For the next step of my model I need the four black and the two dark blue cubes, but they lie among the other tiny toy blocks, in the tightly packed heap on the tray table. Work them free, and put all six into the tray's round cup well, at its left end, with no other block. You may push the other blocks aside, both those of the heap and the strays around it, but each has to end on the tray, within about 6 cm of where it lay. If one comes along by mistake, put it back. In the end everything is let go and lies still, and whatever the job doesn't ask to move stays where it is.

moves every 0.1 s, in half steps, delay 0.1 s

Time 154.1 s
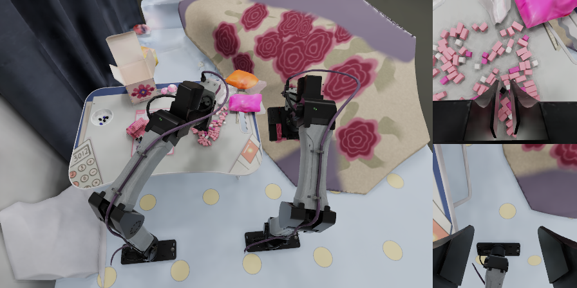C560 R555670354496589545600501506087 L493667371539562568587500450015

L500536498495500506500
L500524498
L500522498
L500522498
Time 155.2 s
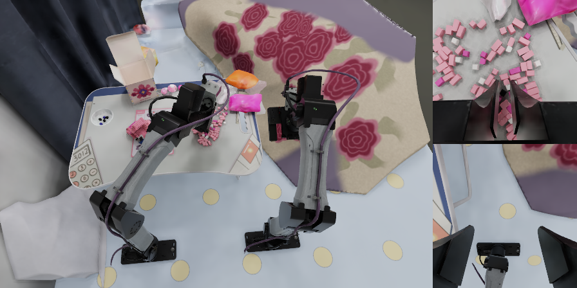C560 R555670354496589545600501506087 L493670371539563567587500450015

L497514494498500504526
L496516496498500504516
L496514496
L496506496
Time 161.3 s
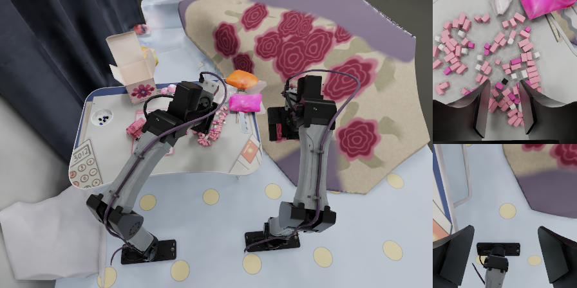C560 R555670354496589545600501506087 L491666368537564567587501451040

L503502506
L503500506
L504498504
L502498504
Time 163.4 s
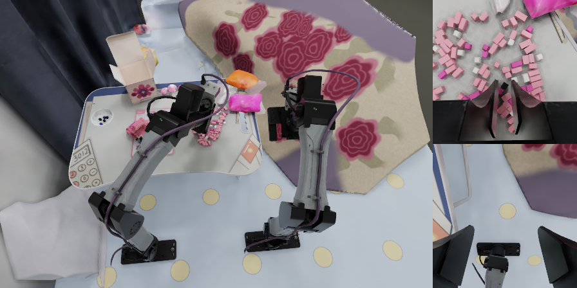C560 R555670354496589545600501506087 L492670369537565566587501451017

L499516494494500501500
L500510496
L500510496
L498510496
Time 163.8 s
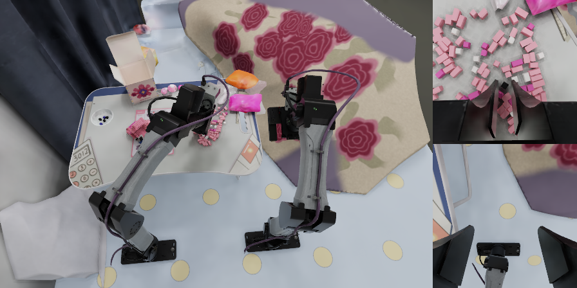C560 R555670354496589545600501506087 L492671369536566566587501451017

L498510496
L500510496
L501510494
L500510496
L500508496
L500504496
L500504496
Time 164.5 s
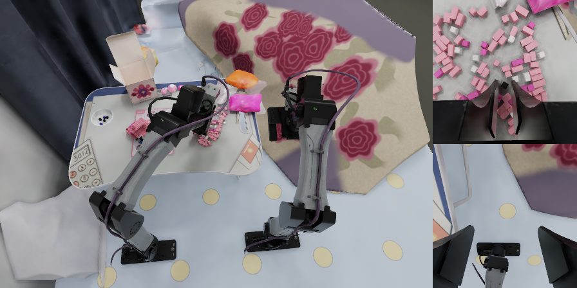C560 R555670354496589545600501506087 L492672369536567565587501451017

L500504498
L500504498
L500504498
L498504498
L498504498
L498504498
L500504498
L498504498
L498504498498500500490
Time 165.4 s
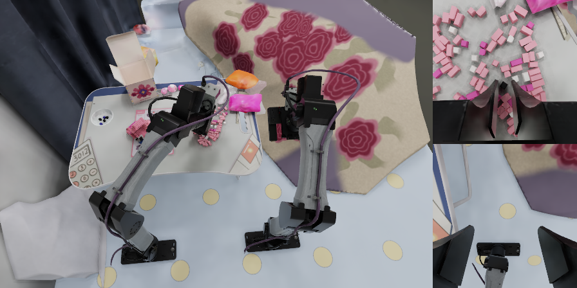C560 R555670354496589545600501506087 L492672369537567565587500451017

L498504498498500500490
L498504498498500500495
hold
hold
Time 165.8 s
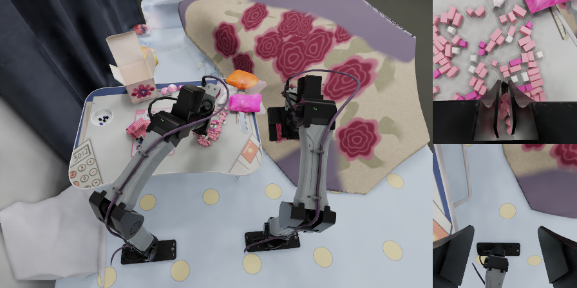C560 R555670354496589545600501506087 L492672369537567565587500450010

hold
L500490500502500500500
L502476502506500497500
L504460504509500495500
L503444506513500493500
L505426509517500490500
L507412513523500488500
L496410520524496486500
L481414526523492488500
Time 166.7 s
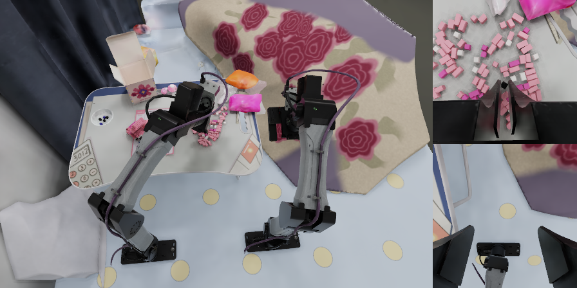C560 R555670354496589545600501506087 L492667369539564567587500450009

L452410533523486488500
L426408538525480489500
L418414534523478490500
L423420522523480492500
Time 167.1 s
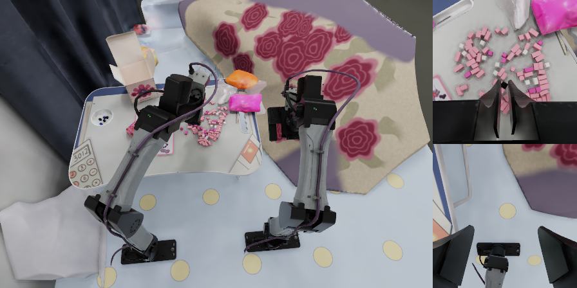C560 R555670354496589545600501506087 L485660374535559573590499457009

L443420510523486492500
L451420503523488492500
L468420497523492492500
L479420492523496492500
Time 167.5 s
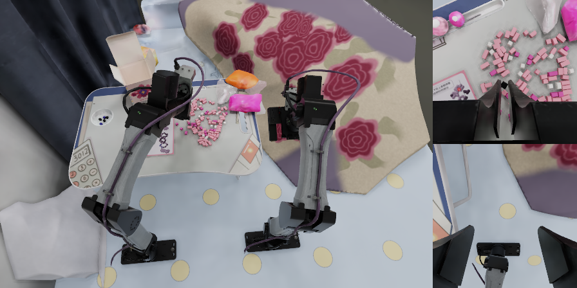C560 R555670354496589545600501506087 L475660378528558576594499466009

L487422489523498494500
L489422489523498494500
L489422489523498494500
L489422491523498494500
L489430491521498494500
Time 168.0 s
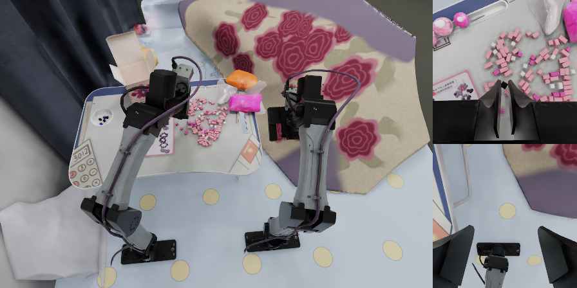C560 R555670354496589545600501506087 L475657377529557577594499466009

L490452495515498496500
L494482503506498499500
L499502512
L503510512
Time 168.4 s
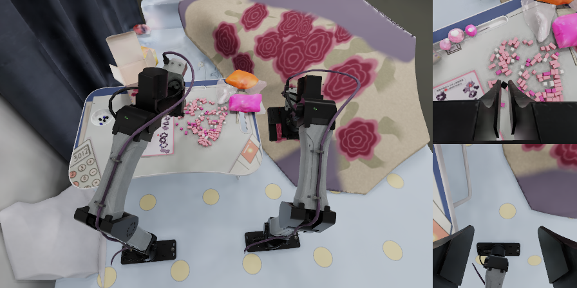C560 R555670354496589545600501506087 L474648375530549582594499466009

L503510512
L505510513
L505510511
L505508511
L503506508
L501502506
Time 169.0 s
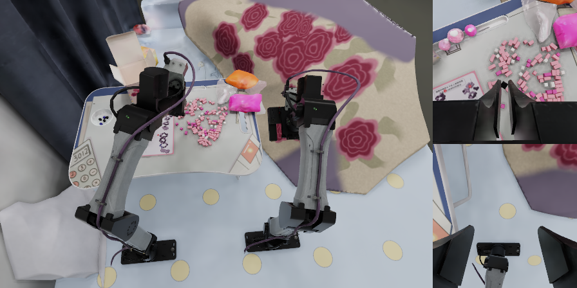C560 R555670354496589545600501506087 L474649376530550581594499466009

hold
hold
hold
hold
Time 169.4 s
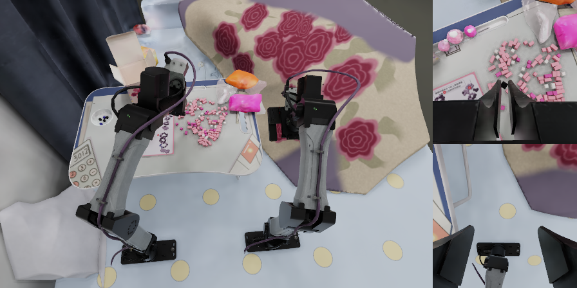C560 R555670354496589545600501506087 L474650377530550581594499466009

L486496501502496500500
L472492503502494500500
L443488506502486500500
L421484504504480500500
L393482503504472500500
L376480497504468500500
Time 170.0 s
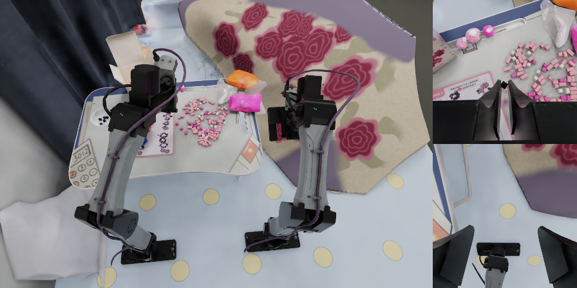C560 R555670354496589545600501506087 L464649380522550584597499475009

L360482491502464500500
L359484483502464500500
L362492477498464500500
L366500474496466500500
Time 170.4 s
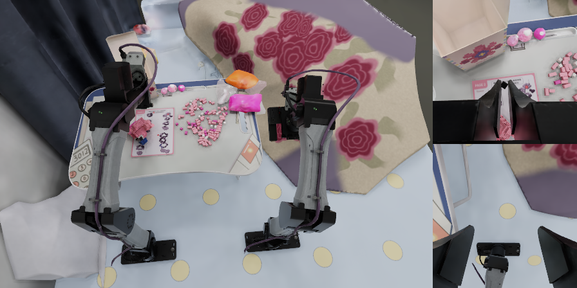C560 R555670354496589545600501506087 L437649383501549587600499500009

L372516474490468499500
L376530477486468499500
L385558482478470496500
L393584489470474495500
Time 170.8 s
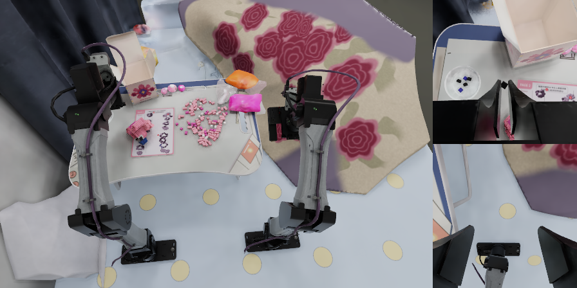C560 R555670354496589545600501506087 L416649382484550585598499519009

L414606491465480492500
L437616489463486490500
L467610486465492488500
L486608484465496488500
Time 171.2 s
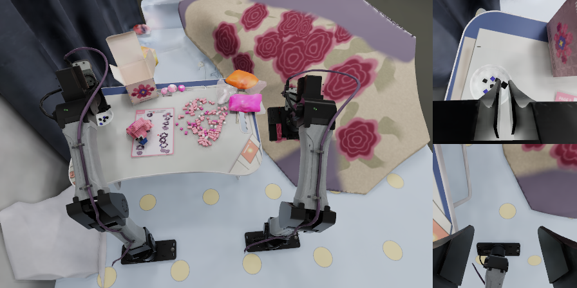C560 R555670354496589545600501506087 L400660383475559577595499532009

L500598484469500489500
L506588483471502491500
L508568479475502491500
L508550479481502494500
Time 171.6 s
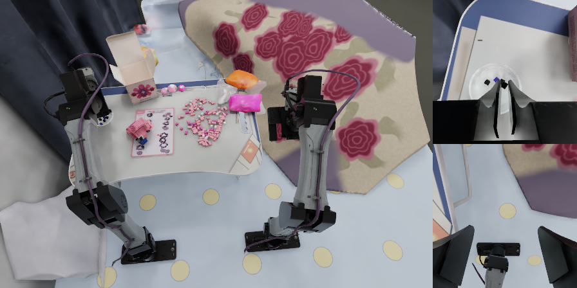C560 R555670354496589545600501506087 L398669384475565572594500533009

L508544479483502494500
L509542477483502494500
L509542477483502494507
L510542477483502494507
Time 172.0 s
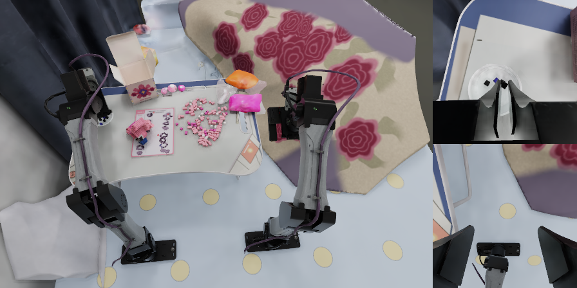C560 R555670354496589545600501506087 L398670384475566571594500533010

L510536479485502494506
L508524485488502497500
L505510492494502497500
L504504496
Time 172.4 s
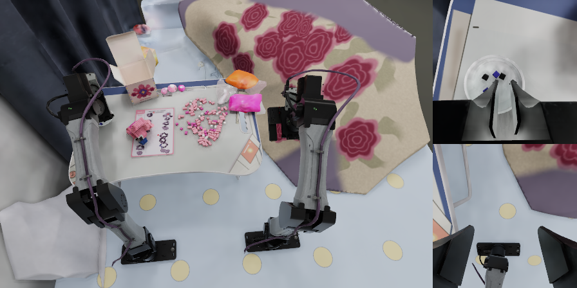C560 R555670354496589545600501506087 L399675381477571566594500533016

hold
hold
hold
hold
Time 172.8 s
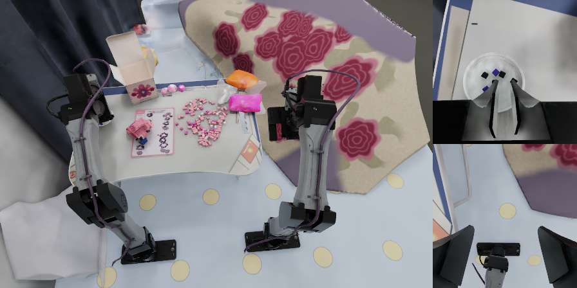C560 R555670354496589545600501506087 L399675381477572566594500533016

L500488502504500502500
L500476500506500503500
L501450494512500505500
L501426488517500506500
L503402474523498509540
L504382458527496509540
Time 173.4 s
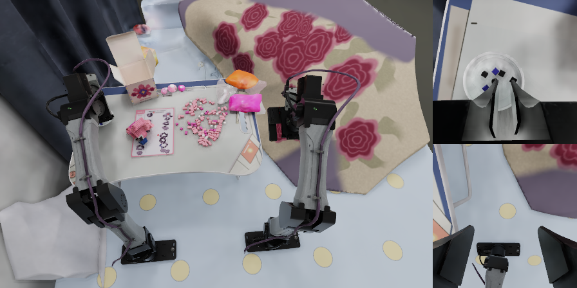C560 R555670354496589545600501506087 L399674381477572566595500533024

L506384444527496509528
L518394440525498507506
L517416450522498504500
L514440461516498504500
